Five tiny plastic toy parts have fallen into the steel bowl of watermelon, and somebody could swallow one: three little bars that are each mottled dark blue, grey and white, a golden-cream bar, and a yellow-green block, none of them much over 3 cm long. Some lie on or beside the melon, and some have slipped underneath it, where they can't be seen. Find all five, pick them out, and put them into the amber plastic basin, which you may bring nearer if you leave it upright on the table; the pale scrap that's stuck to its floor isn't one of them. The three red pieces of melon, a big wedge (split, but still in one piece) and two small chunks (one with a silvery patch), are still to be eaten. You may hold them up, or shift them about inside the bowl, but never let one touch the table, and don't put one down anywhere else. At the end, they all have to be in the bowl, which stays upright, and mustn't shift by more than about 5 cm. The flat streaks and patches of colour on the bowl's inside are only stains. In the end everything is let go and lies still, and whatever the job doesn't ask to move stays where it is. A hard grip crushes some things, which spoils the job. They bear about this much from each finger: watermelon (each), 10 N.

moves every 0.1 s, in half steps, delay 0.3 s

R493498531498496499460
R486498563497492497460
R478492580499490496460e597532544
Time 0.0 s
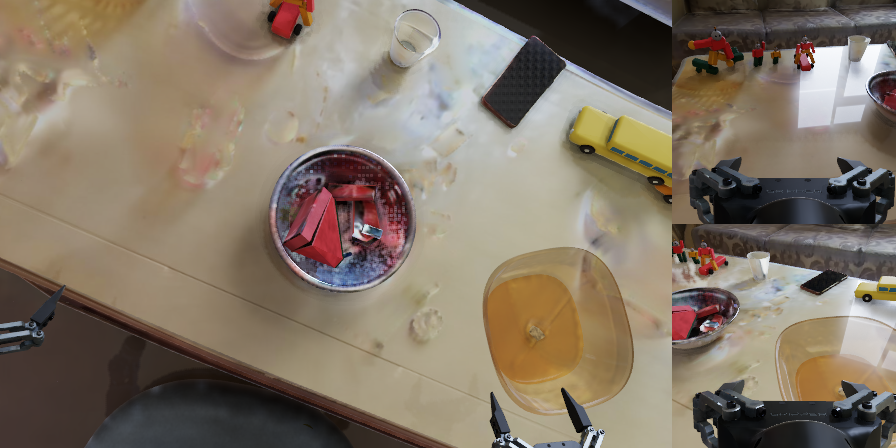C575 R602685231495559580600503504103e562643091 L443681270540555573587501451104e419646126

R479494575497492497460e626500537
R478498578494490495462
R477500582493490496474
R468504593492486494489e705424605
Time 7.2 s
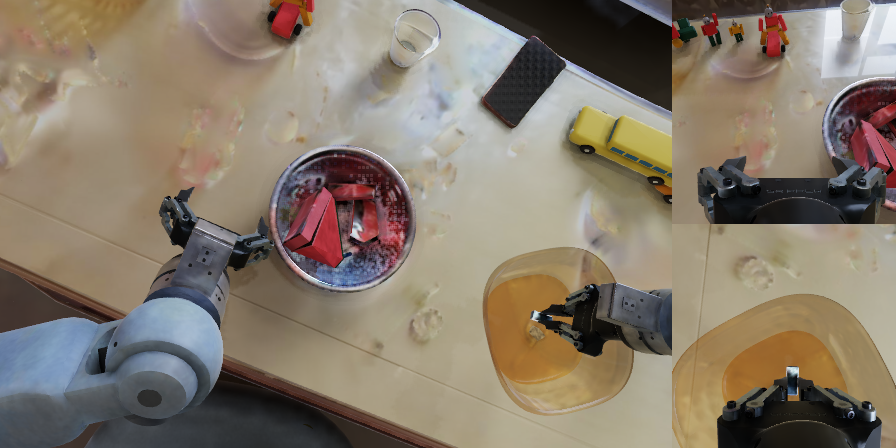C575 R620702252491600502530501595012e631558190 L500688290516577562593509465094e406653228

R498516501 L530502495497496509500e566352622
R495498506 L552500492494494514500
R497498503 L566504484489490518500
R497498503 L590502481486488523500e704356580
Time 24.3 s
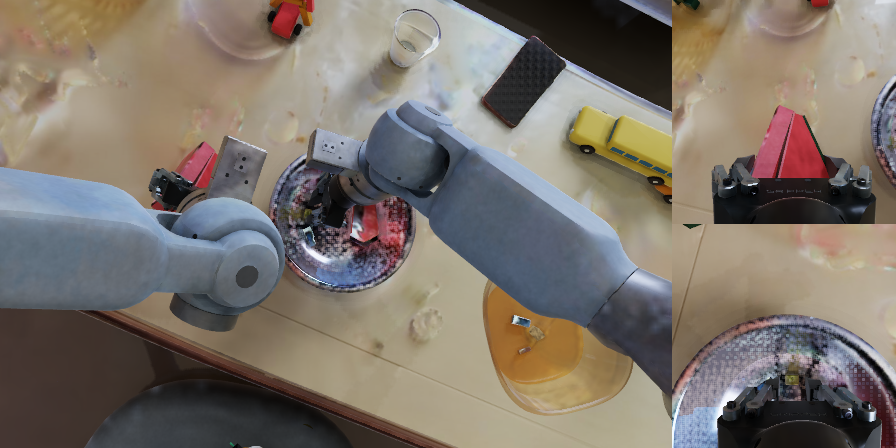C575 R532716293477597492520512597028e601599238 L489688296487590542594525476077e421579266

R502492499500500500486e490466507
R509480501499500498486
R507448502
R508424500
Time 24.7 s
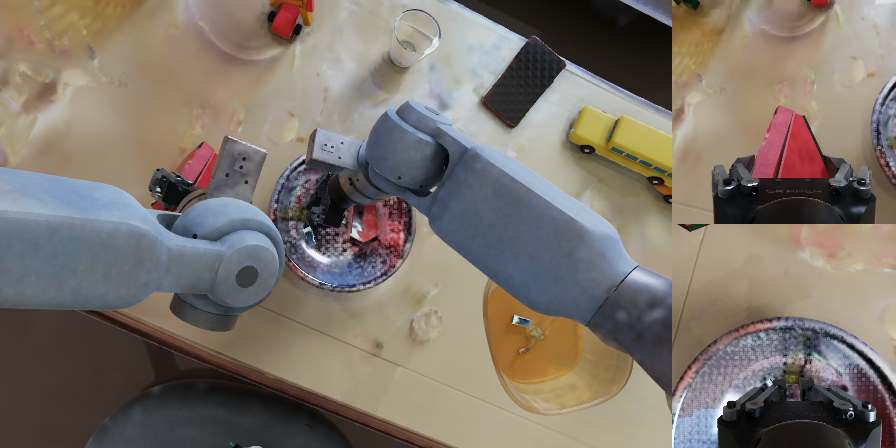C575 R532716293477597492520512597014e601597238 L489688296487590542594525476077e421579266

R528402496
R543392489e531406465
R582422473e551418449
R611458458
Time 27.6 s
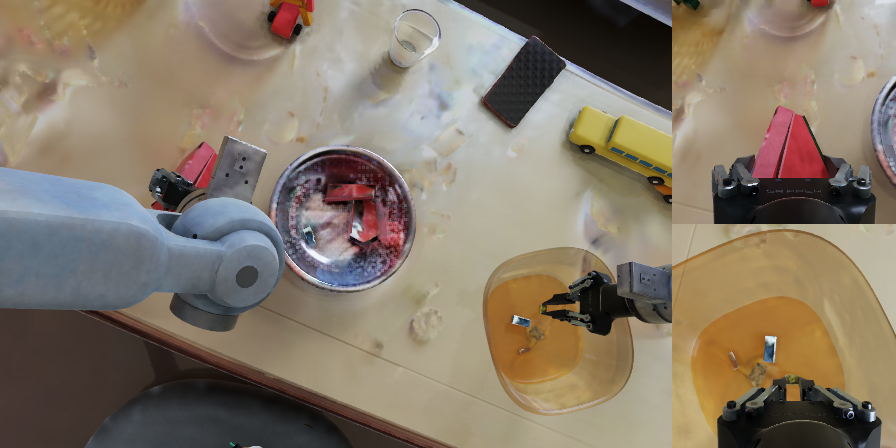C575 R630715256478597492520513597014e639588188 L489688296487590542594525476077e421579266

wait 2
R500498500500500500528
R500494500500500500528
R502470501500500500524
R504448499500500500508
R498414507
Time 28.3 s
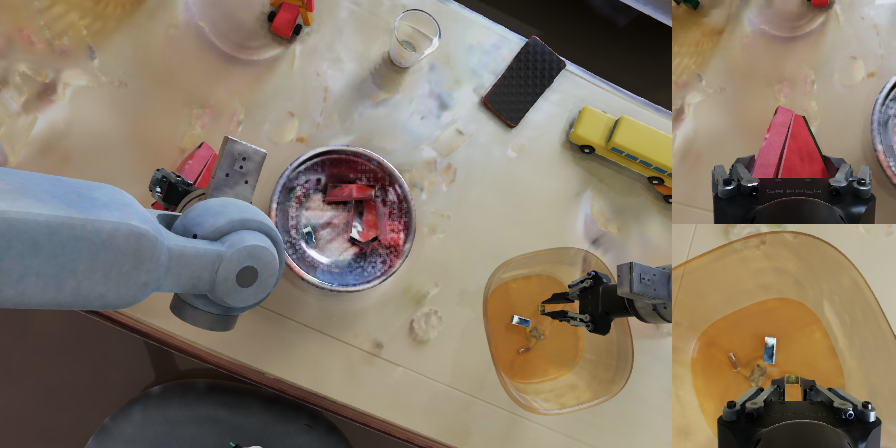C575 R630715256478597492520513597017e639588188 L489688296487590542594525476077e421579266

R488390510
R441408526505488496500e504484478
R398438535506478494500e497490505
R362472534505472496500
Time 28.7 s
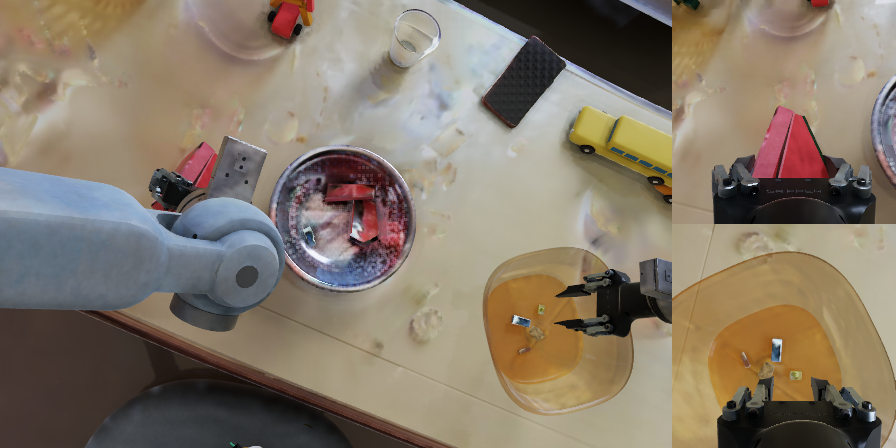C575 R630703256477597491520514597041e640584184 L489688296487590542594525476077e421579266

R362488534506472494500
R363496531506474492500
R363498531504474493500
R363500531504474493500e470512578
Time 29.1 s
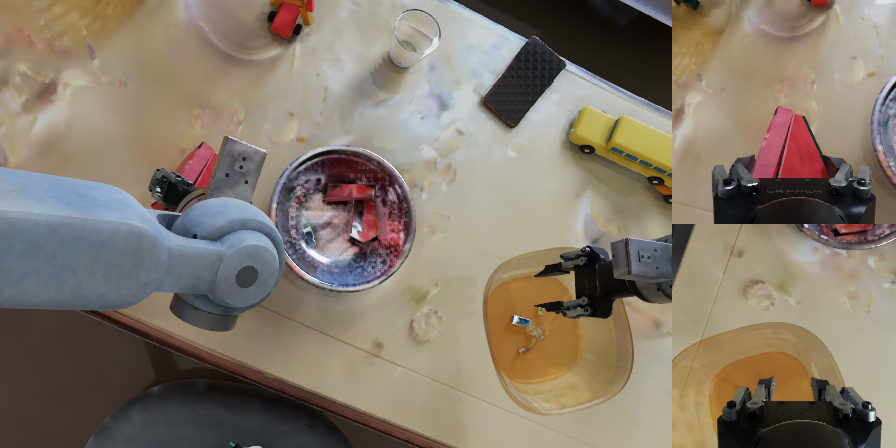C575 R611692263483598493507509599041e639581187 L489688296487590542594525476077e421579266

R364500529505476494500e464520580
R362502527505476494500
R363500531505476494500
R366500533505476494500
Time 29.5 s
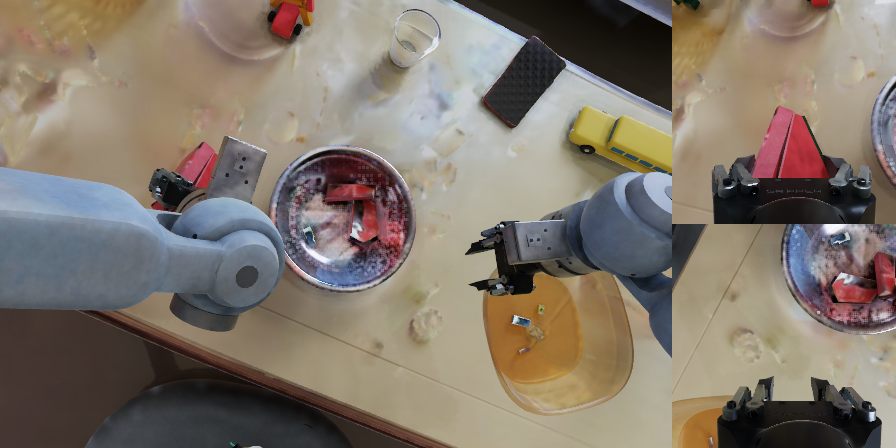C575 R584691271490599494490505599041e632580202 L489688296487590542594525476077e421579266

R368500534506476492500
R373508535506474492500e414522589
R371514537506472492500e407528585
R407548524503484495500
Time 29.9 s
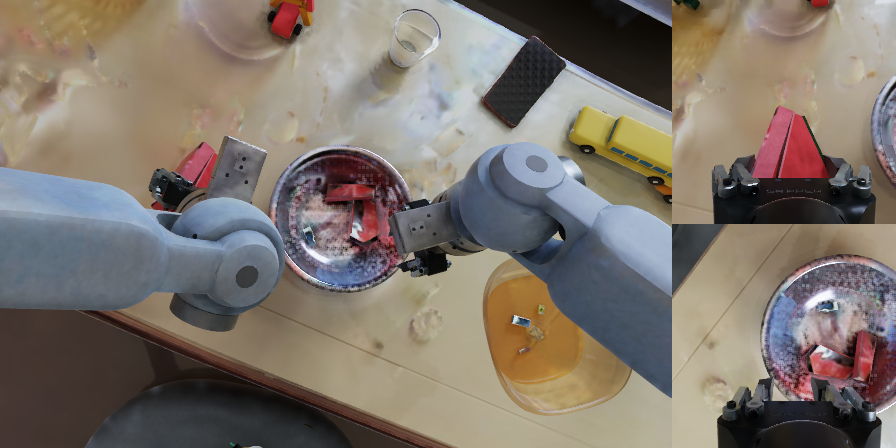C575 R557691277495600496474503596041e620581221 L489688296487590542594525476077e421579266

R439576519
R481586508
R496578501
R504544501
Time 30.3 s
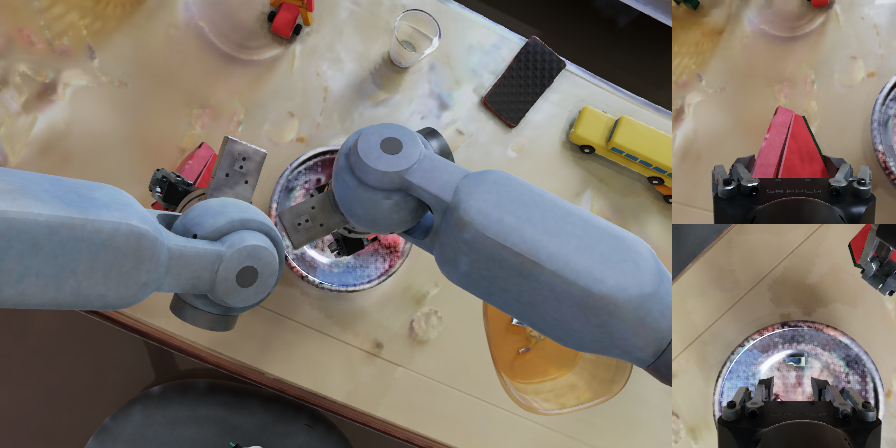C575 R535695283500600499459501591041e604585236 L489688296487590542594525476077e421579266

R501516498
hold
hold
R502514506
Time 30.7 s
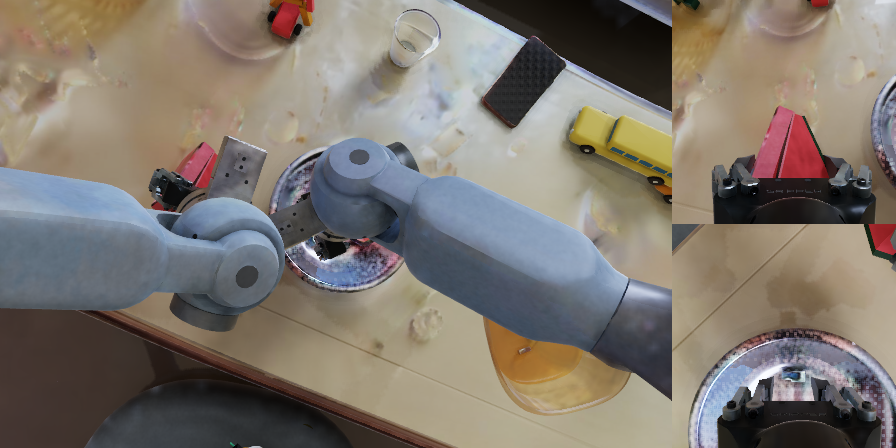C575 R533709283501600499459502591041e600594239 L489688296487590542594525476077e421579266

R502528508
R503530503
R504526501
R502522501
R502524499
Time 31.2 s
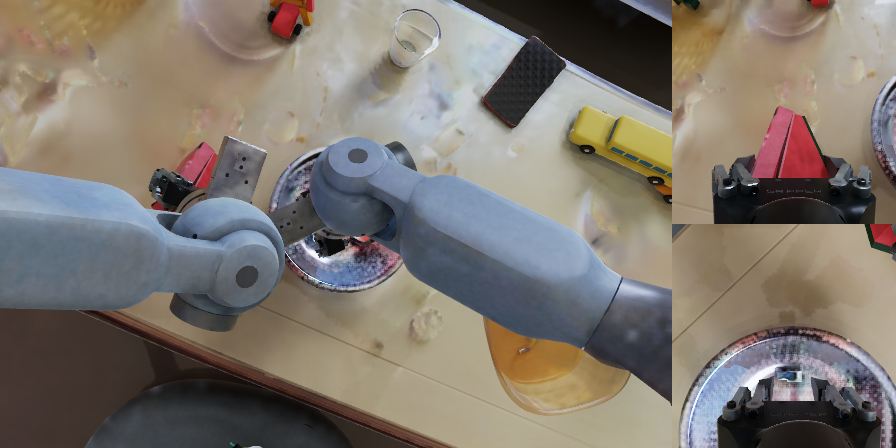C575 R533712285500600499459501591041e599596239 L489688296487590542594525476077e421579266

R501516498
R501506498
hold
hold
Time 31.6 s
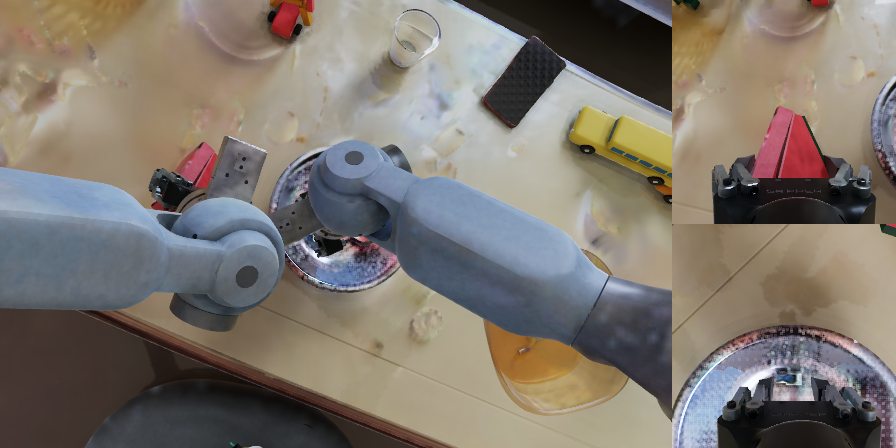C575 R533716285501600499460501591041e598598240 L489688296487590542594525476077e421579266

R501502498500502500460
R501504498500502500460
R501504498500500500469
R501504498500500500472
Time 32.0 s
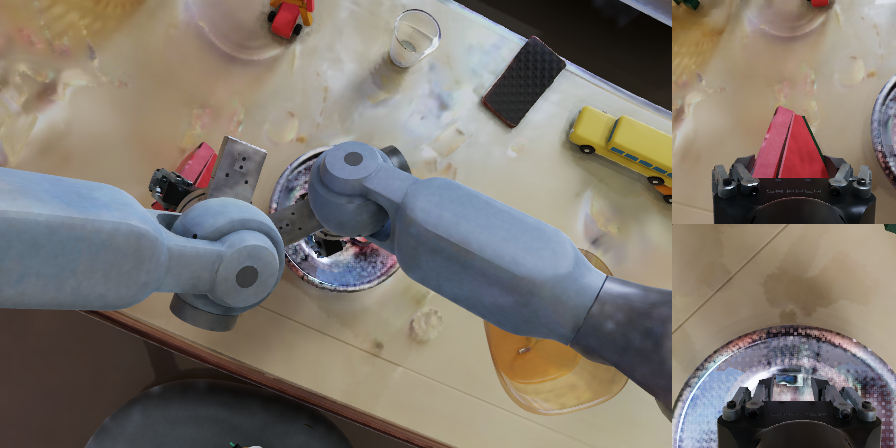C575 R533717285501600499460501591036e598598240 L489688296487590542594525476077e421579266

R501490498500500500472 Le511484501
R501476498500500500472 Le511482501
R499436498
R498406501
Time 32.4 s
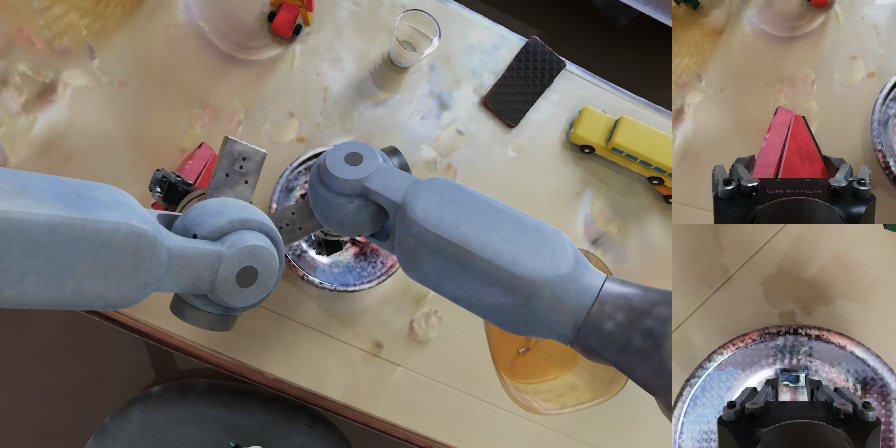C575 R533717285501600499460501592029e599597239 L489688295487590542594525476077e421579266

R523392493
R551394476
R591432456
R610466443e598482411
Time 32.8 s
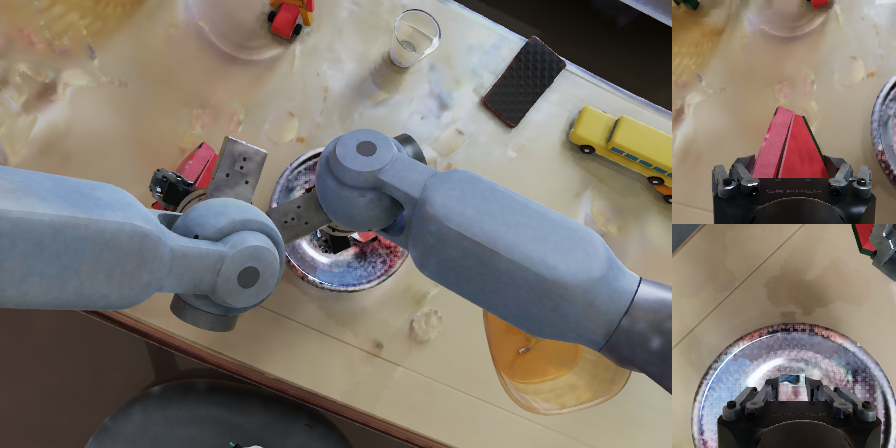C575 R533706285501600498460502592029e600592239 L489688296487590542594525476077e422577266

R630494431e601500398 L531500493
R625498429 L561500488e563504523
R625500430 L594500486
R626500432 L605500489
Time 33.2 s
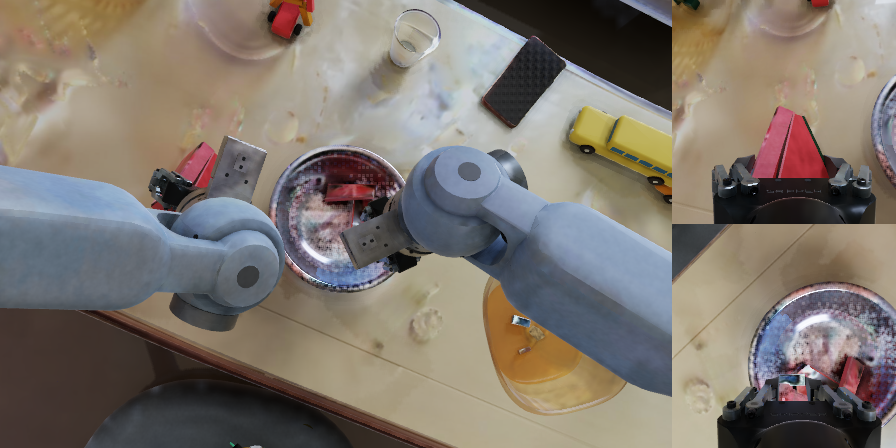C575 R554692276501600500460501592029e618583223 L490688295487590542594525476077e424577267

R626500432 L613500486
R626500432 L611500487e598542518
R626500434e541526366 L607512486e592556514
R627498436e531532367 L607524486
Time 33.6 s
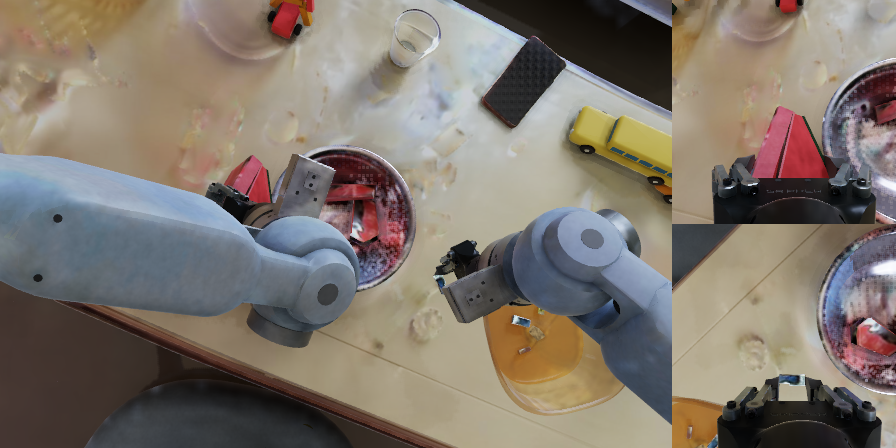C575 R580692264501600499460501592029e634583199 L508688292487590541594525476077e440579272

R623500437 L579546491
R626500439 L551562495
R623518444 L517578501e523578499
R614538449 L502584501e508584498
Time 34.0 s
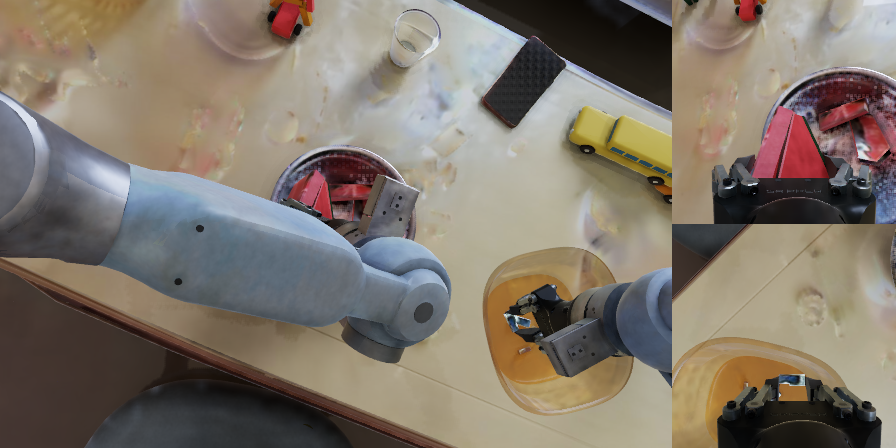C575 R607692250501600499459501591029e642587173 L529691288487590542594525475077e458588274

R572574463 L494572495
R539602478 L496550499
R510600486 L501534502
R507586488e502520533 L499530502
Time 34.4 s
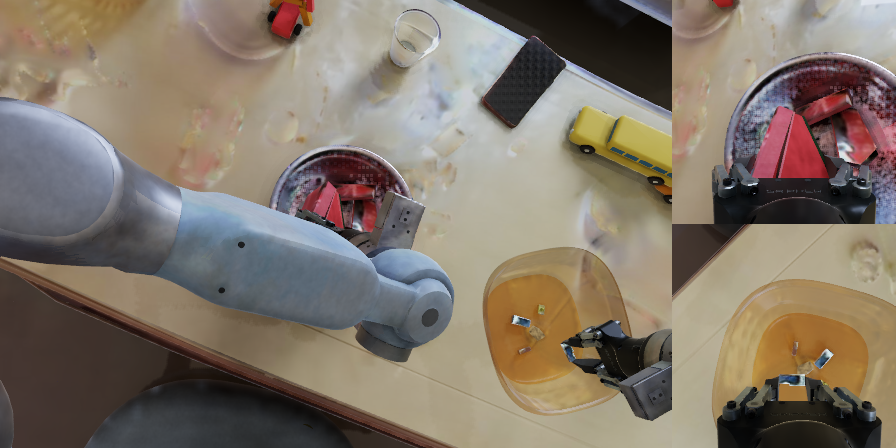C575 R630697241501600500459500591029e643591156 L533706288487590542594525476077e464600273

R503548495e501518516 L499516502
R501518496 L499506502e498516499
R501500504 Le498512499
hold
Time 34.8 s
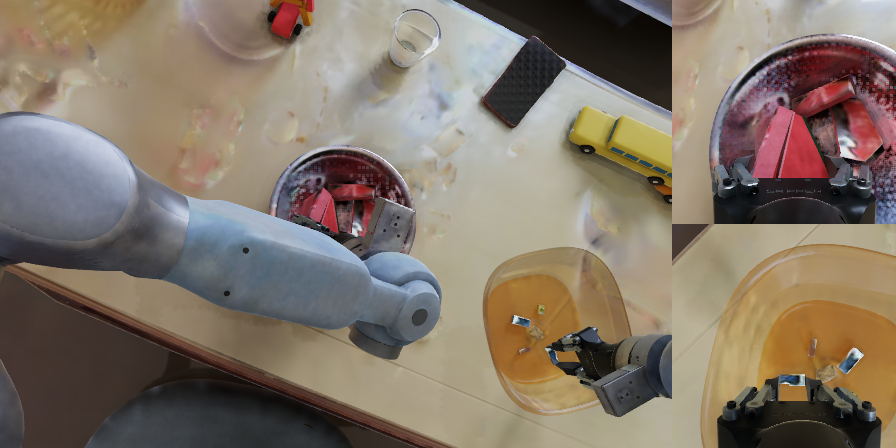C575 R632715238501600499459501591029e643592160 L533712288487590541594525476077e465604273

hold
hold
hold
hold
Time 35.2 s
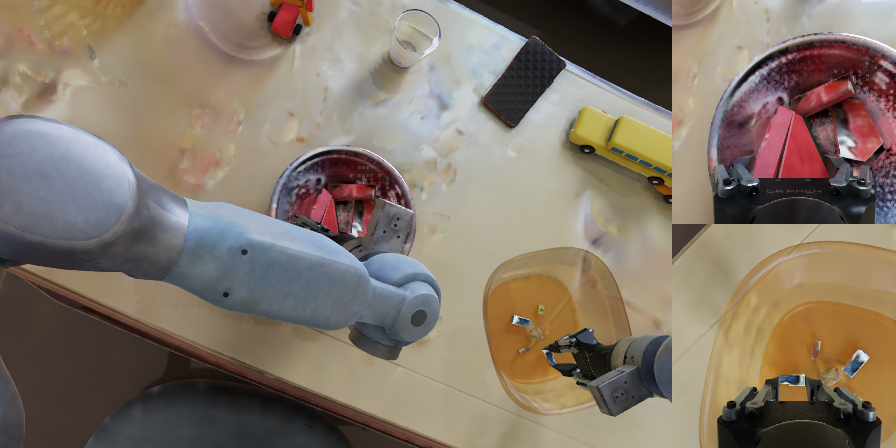C575 R632716238500600499460501591029e643593161 L533713288487590542594525476077e465605273

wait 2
R500498500500500500514 L500498500500500500515
R500494500500500500512 L502496499500500500515
R500472500500500500510 L503480491500500500512
R498452501 L507462481
R495418506 L522440475501498496500
R495396504 L533428471500496494500
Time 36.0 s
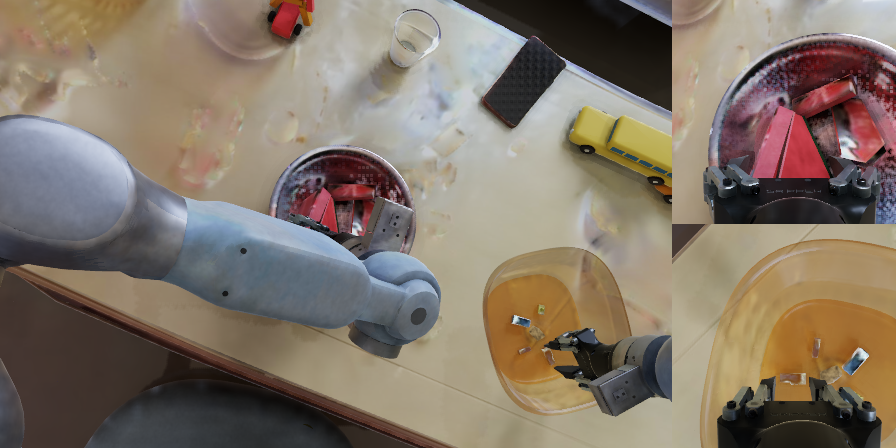C575 R633715238501600499460501592037e643593161 L533713288487590542594525476088e465606273

R495402510 L562448485496486474500
R494422508 L584472500491474457500
R495458504 L569498513490470459500
R495484504 L557512516492476467500e477558494
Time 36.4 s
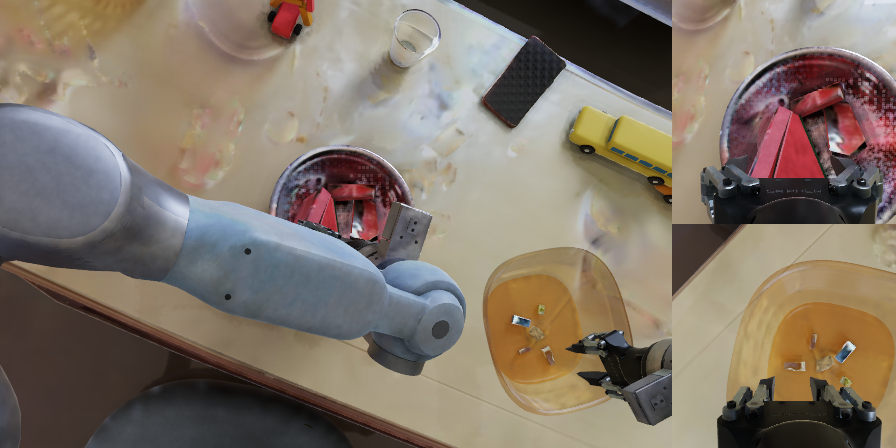C575 R633699237501600498461502592039e643592154 L537701284489591541596520480091e465602273

R496498499 L534534515495488483500e491560492
L514552512496494495500
L504534507
L502512499
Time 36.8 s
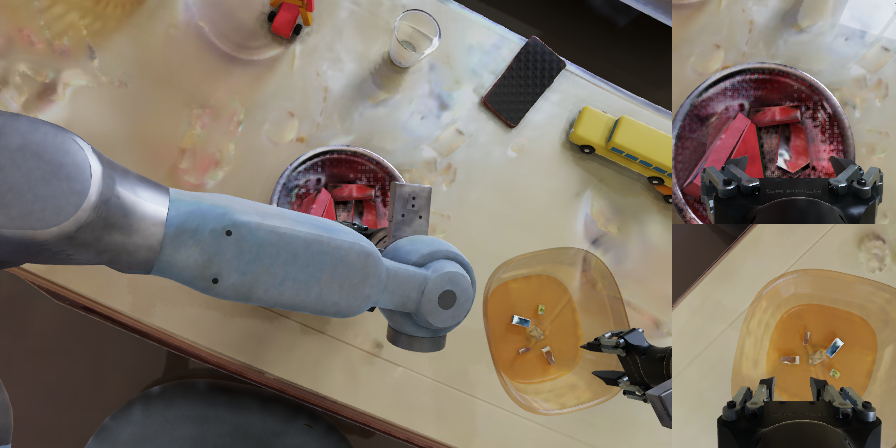C575 R633691238501600499460501592039e642592151 L550700286506593536600496495091e461607273

hold
hold
hold
hold
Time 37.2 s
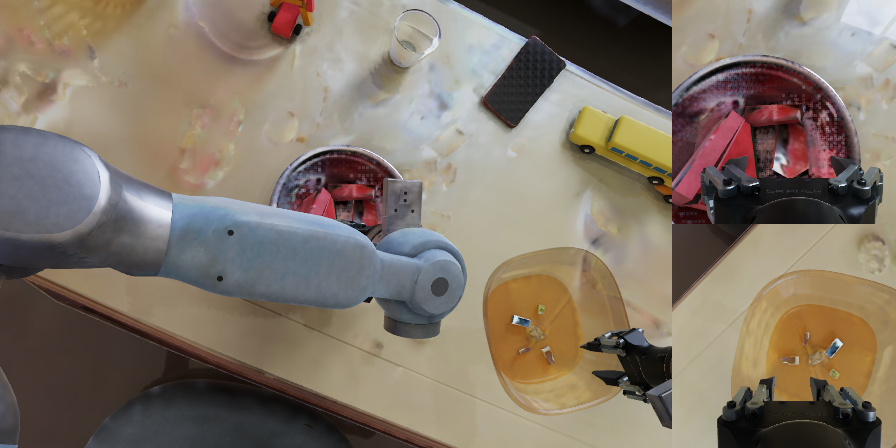C575 R633691238501600499460501592039e642592151 L552707287507594534600493498091e461613272

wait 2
L502514506502506499461
L503526511502512499461
L499534511501512502470
L496532514501508502488
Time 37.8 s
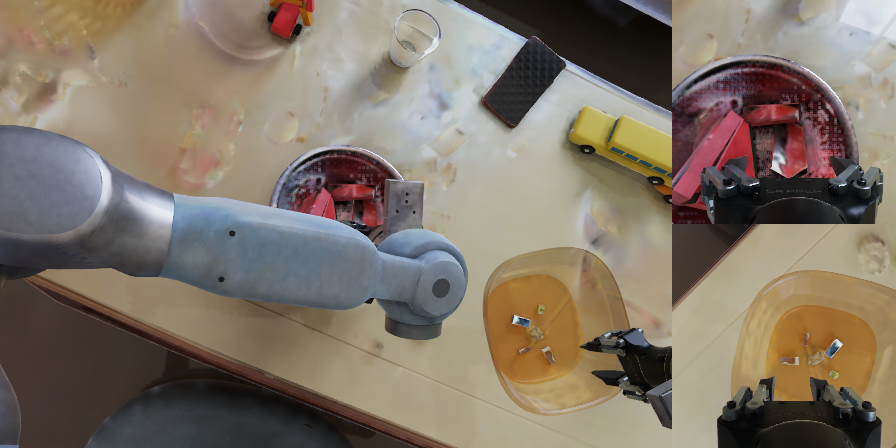C575 R633691238501600499460501592039e642592151 L552707288508593535600493497087e461613272

L497528511e494528494
L499526509e496530493
L499516502
L499506502
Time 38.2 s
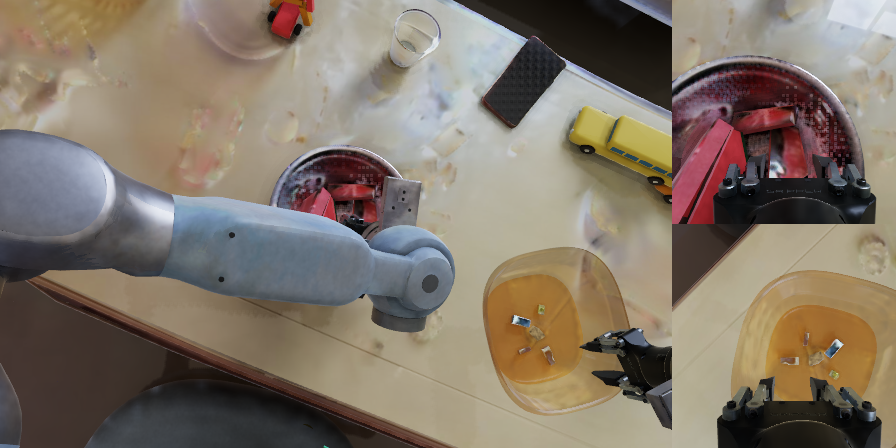C575 R633691238501600499460501592039e642592151 L553712290510593535599494489053e461615271

hold
hold
L500500500499500498495
L500500500499500498495
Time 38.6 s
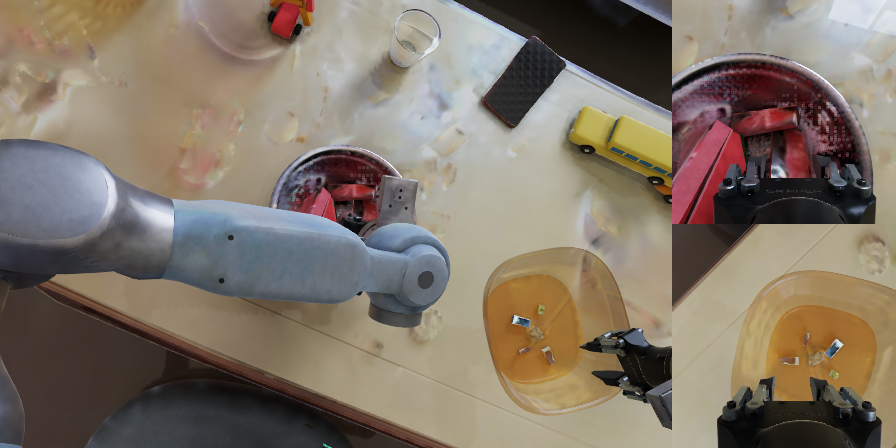C575 R633691238501600499460501592039e642592151 L553715291510593535599494489052e461618271

L499500498498500501495
L501500498498500501495
L502500499500500500495
L500500500500500500495
L500500500500500500495
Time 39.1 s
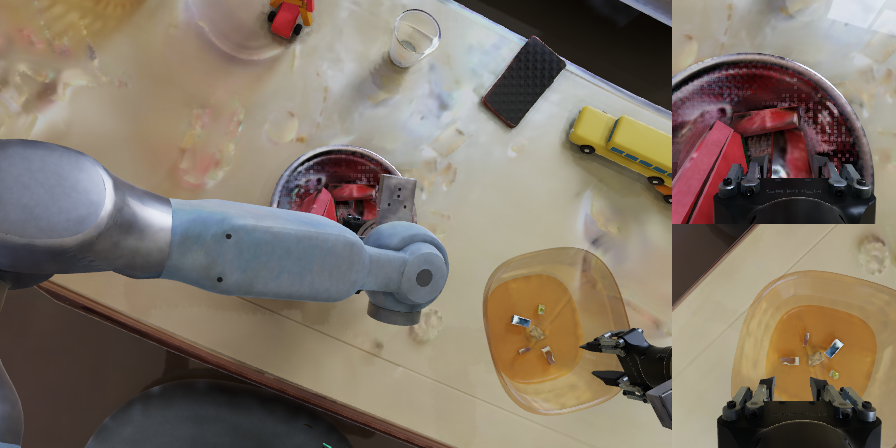C575 R633691238501600499460501592039e642592151 L553715291510593535599493489048e461618271

L499500498500500500495
L499500498500500500495
L500500500500500500495
L500500500500500500495
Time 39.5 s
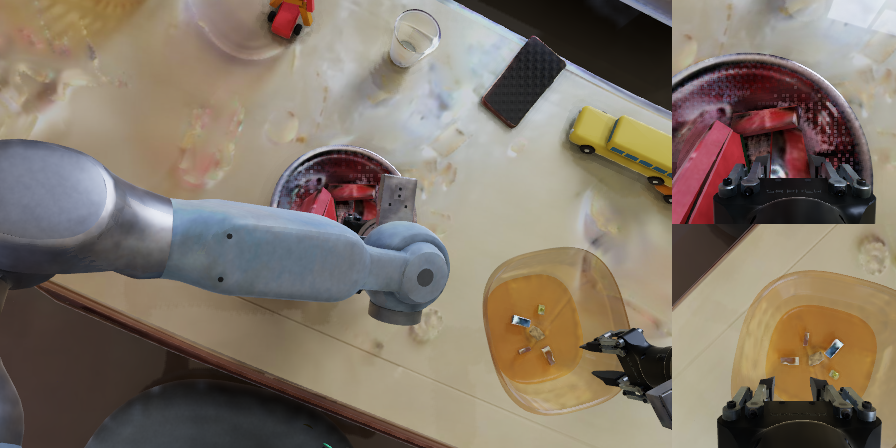C575 R633691238501600499460501592039e642592151 L553715291510593534599493489042e461618271

L498500501500500500495
hold
L500500500500500500508
hold
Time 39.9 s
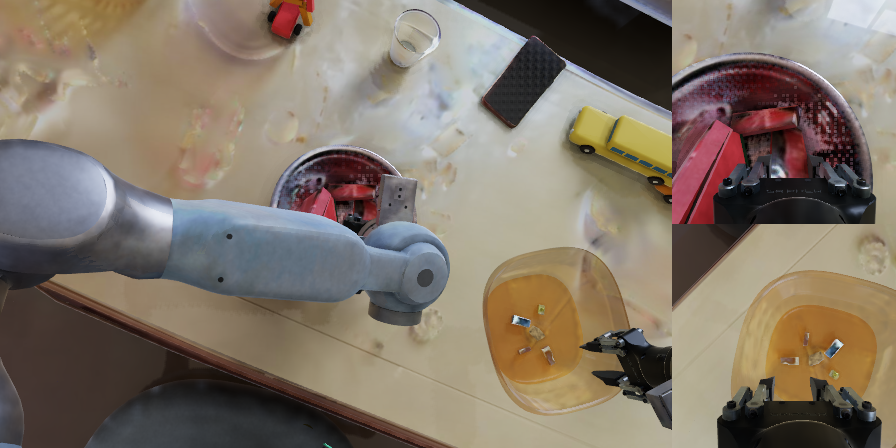C575 R633691238501600499460501592039e642592151 L553715291510593534599493489038e461618271

hold
hold
hold
hold
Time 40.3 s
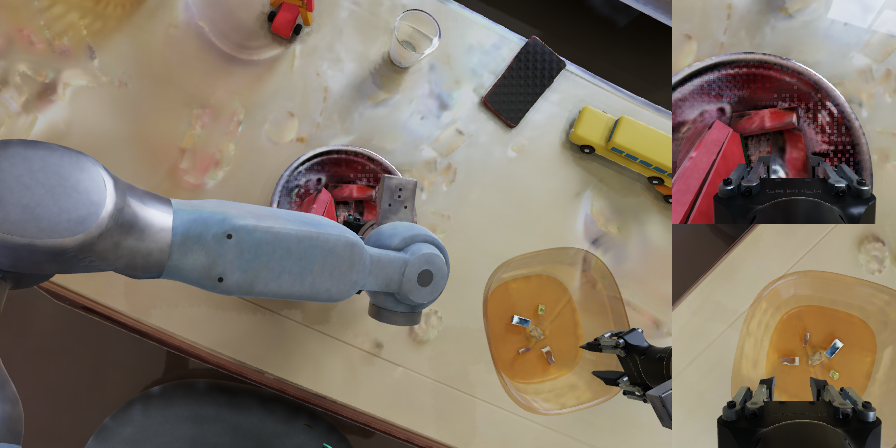C575 R633691238501600499460501592039e642592151 L553715291510593534599493489037e461618271

R500500500500500500483 L504486499490500501500
R500500500500500500483 L508474498478500503500
R500500500500500500488 L514458506473500502500
L517452509473500502500e511506497
L514428510498498499500e500502500
L510412505518496497500
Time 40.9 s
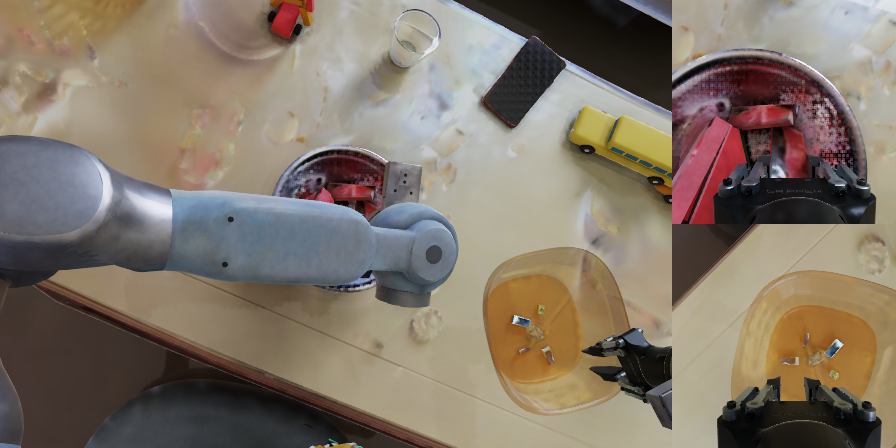C575 R633691238501600499460501592024e642592151 L553712289509597524599494489037e461617271

L491406497528502496500
L473408500530502495500
R470500519500490500500 L426442504516500497500
R439500541500478500500 L398472500
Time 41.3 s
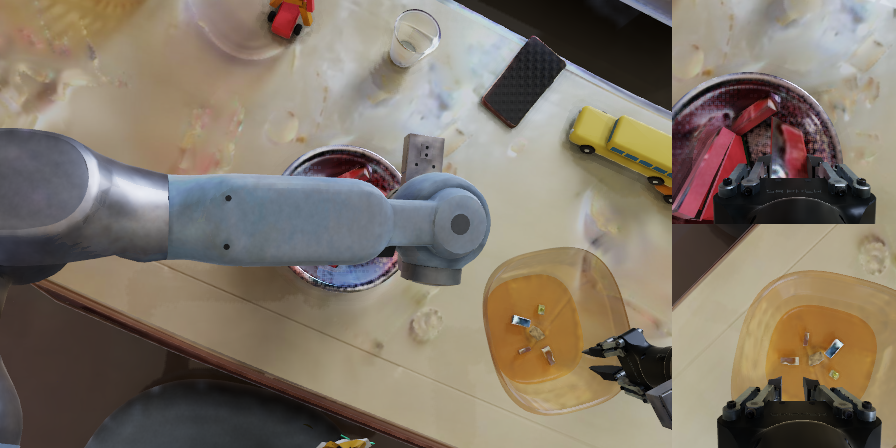C575 R633691238501600499460501592023e642592151 L555700291508597523599494491037e461615271

R405500565500464500500 L375492509
R391502573500458500500 L380496503e380474482
R380504579500456500500 L380498503e379472474
R382502580500456500500 L376498506
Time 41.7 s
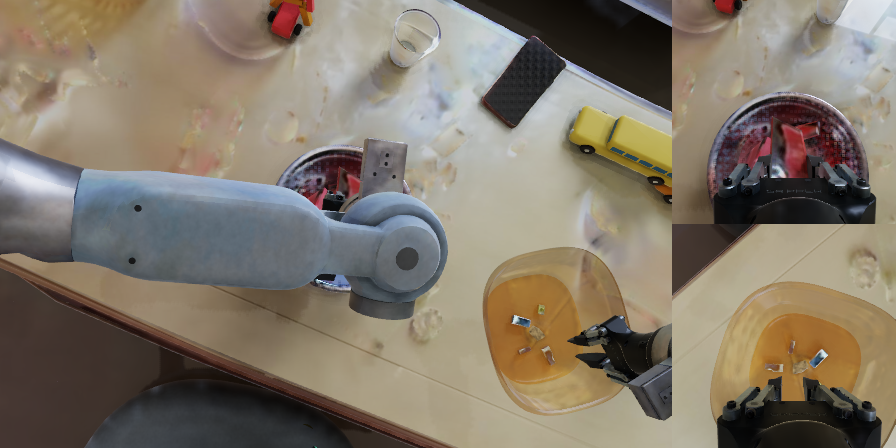C575 R625691244501600499450501587023e643591159 L538688292510593534599493491037e443608272

R383500582500456500500 L378498506
R385500583500456500500 L378498506
R383502584500456500500 L399498504
R386500585500458500500e442510620 L419498502
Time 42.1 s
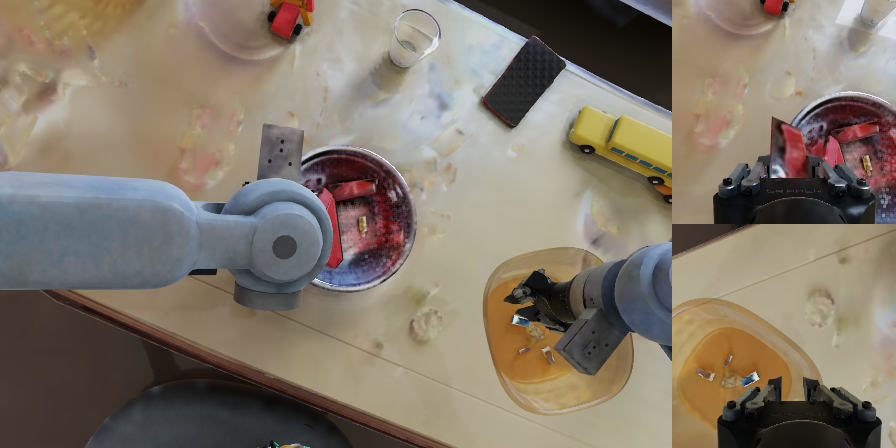C575 R600691260501600499426502567023e640588184 L514688294510593534599493490037e419604266

R386500587500458500500e433514615 L460498500
R386502587502458499500 L485498500
R395516582502460501500
R402528576501464502500
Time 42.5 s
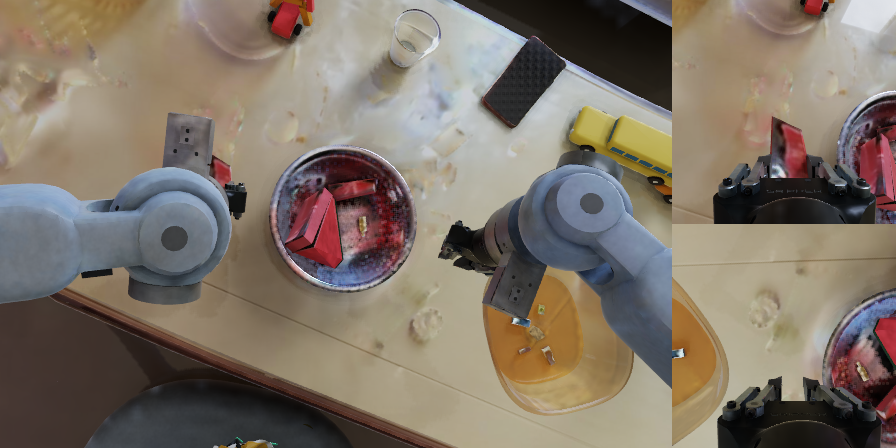C575 R576691276502600499408502540023e629588209 L495688295510593534599493490037e402602257

R447550545500482500500
R479564521 Le503484503
R503546503 Le503484503
R499518498
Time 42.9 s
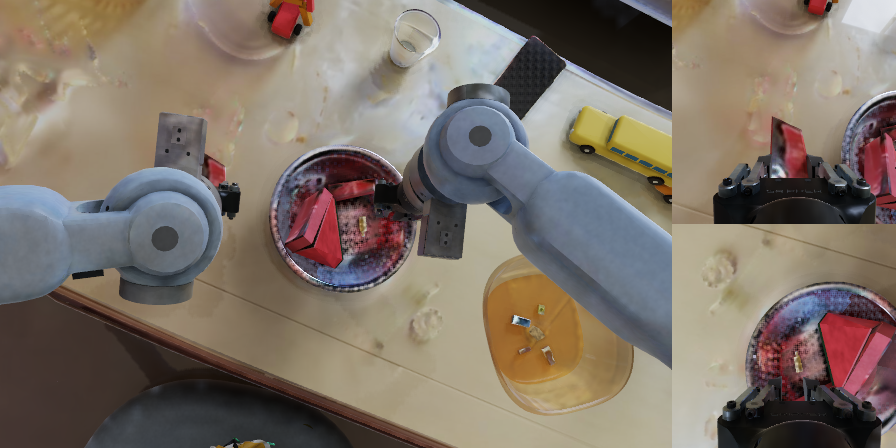C575 R557694290502600500401502514023e616591227 L494688295510593534599493490037e401601256

R499500504
R499500504
R499500504
R499500504
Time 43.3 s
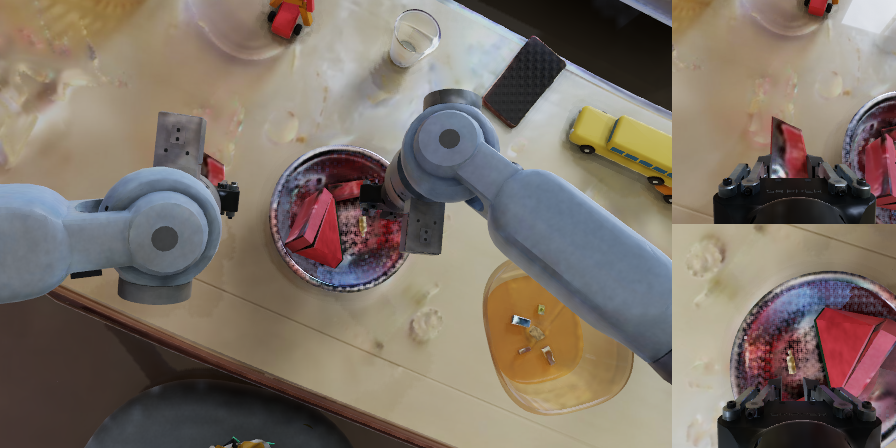C575 R554702292502600500401502512023e612596230 L494688295510593535599493490037e401600256

hold
hold
hold
hold
R499526496500490500500
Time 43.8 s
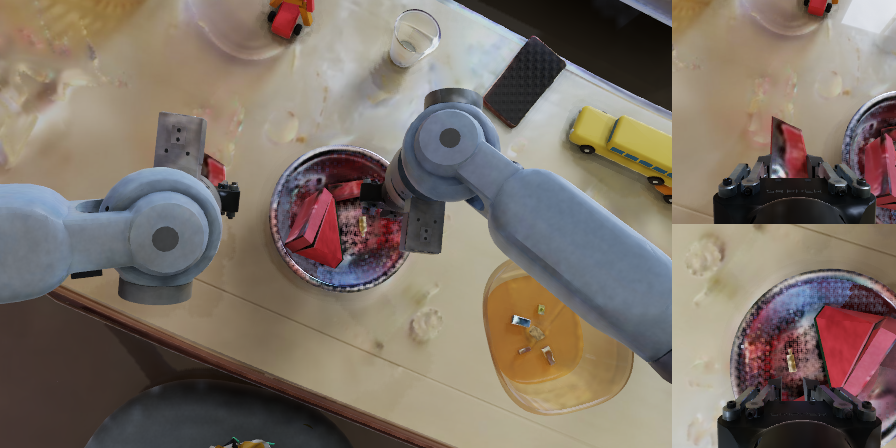C575 R554702292502600500401502513023e612596230 L494688295510593534599493490037e401599256

R498554492500478500500
R499564484498476501500
R502560485498480499500
R501544491498490499500e488504510
R501534491e487492512
R508514500
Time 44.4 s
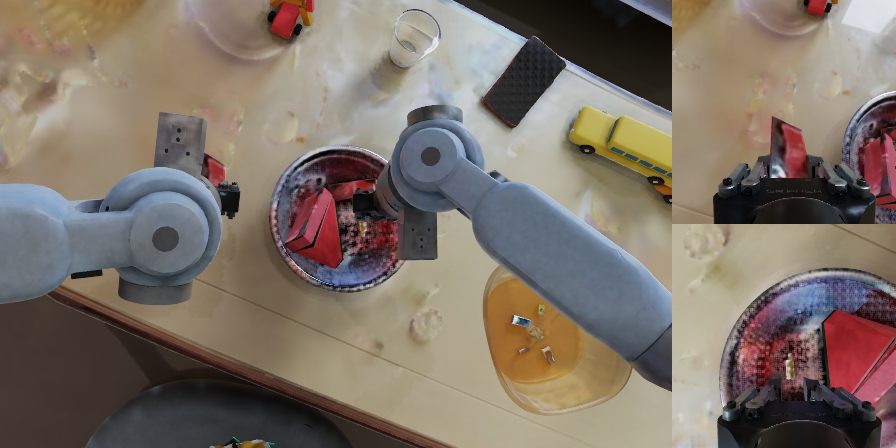C575 R553711292501600501400501499023e611600231 L494688295510593534599493490037e401599256

R507504502
hold
hold
hold
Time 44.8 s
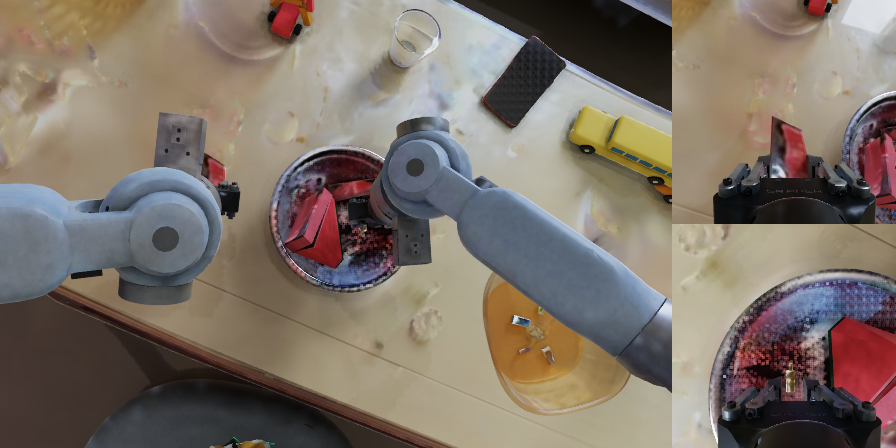C575 R553717291501600500400501496023e610601232 L494688295510593534599493490037e401599256

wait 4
R502500499500500500477
R500500500500500500477
R500502500500500500485
R502502499500500500492e490474509
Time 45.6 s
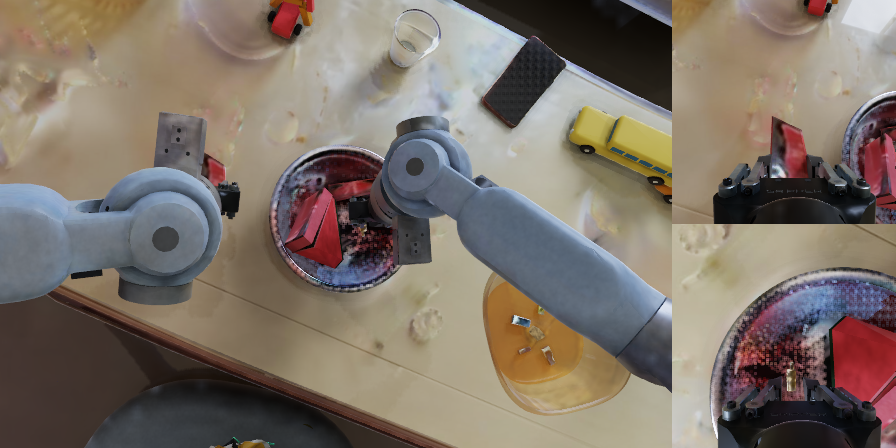C575 R553717291502600500400502496023e609601232 L494688295510593534599493490037e401599256

R502492499500500500492e490462509
R502480499499500498492
R498450501 Le503486503
R496426499 Le503486503
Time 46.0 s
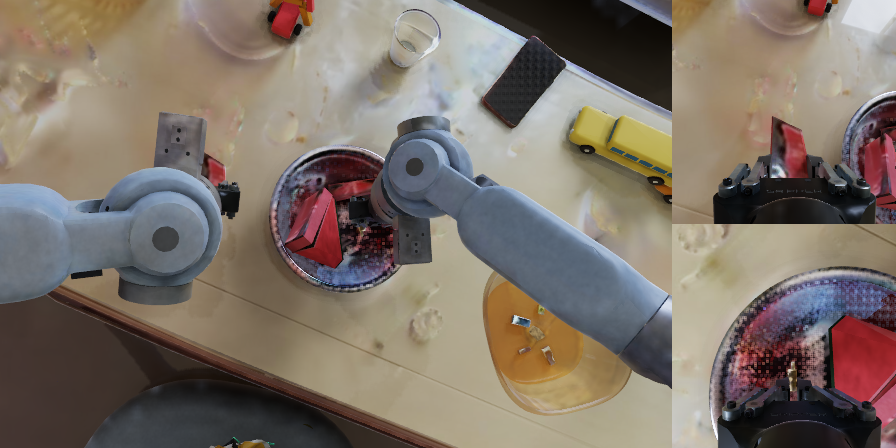C575 R553717291501600500400501497009e609598233 L494688295510593534599493490037e401599256

R507404496
R516394491e523420472
R542418481e537432457 L530500495
R563450468 L560500490496498501500
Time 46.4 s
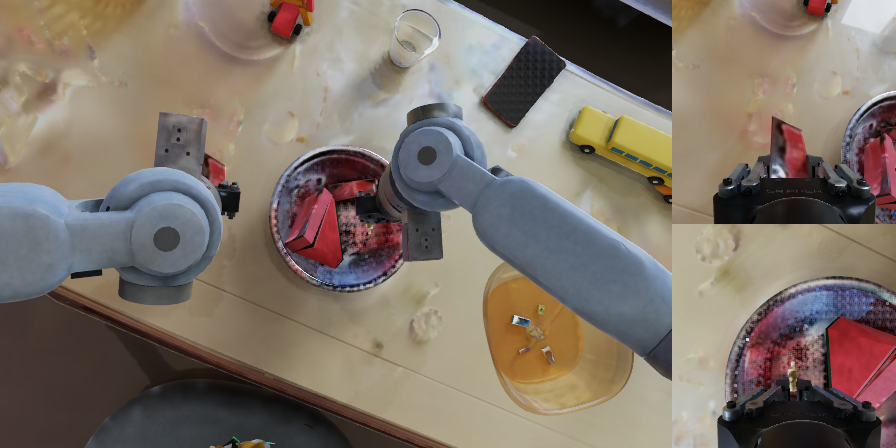C575 R554706290502600500400502497009e610590232 L494688295510593534599493490037e402598257

R594482446 L593502484494498500500
R609492438 L607500488494496500500
R626496432e511386434 L614500484494496500500
R626498432e506402438 L613500486496496499500
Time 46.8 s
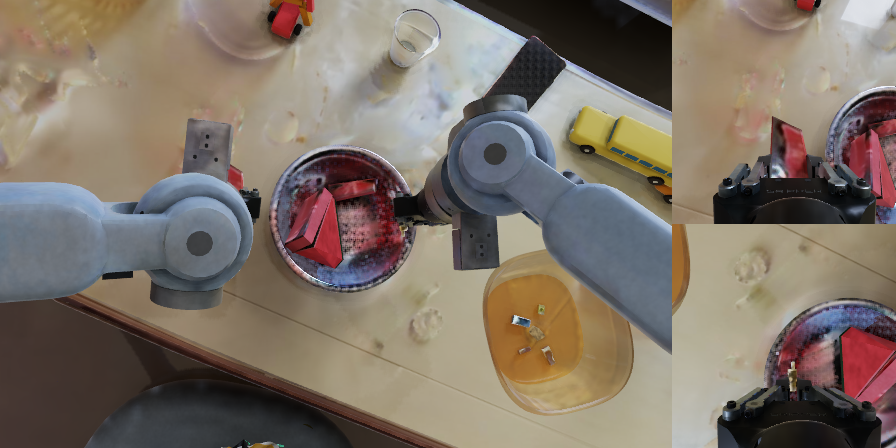C575 R564692286502600501400502497009e617578223 L502688293509594533599493491037e409599261

R628498434 L613502486494494502500e616526531
R628498434 L613502486494494502500e618530523
R621498432e512452436 L615506486494494500500
R622498434e510460438 L611512487492494500500
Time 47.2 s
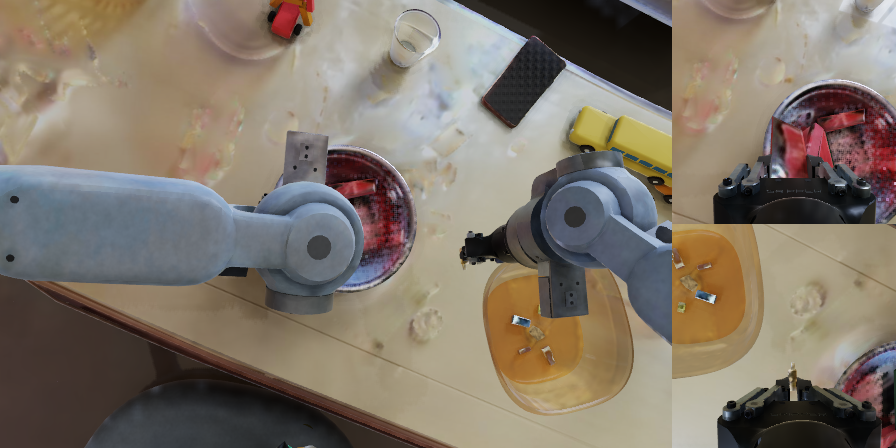C575 R588692274502600501400502496009e621560210 L525688289508595529600493493037e431601271

R624500433 L584538493494496500500
R624500435 L556562500e560550490
R612522443e517500459 L520586502e529560487
R602542450e510508484 L507592496
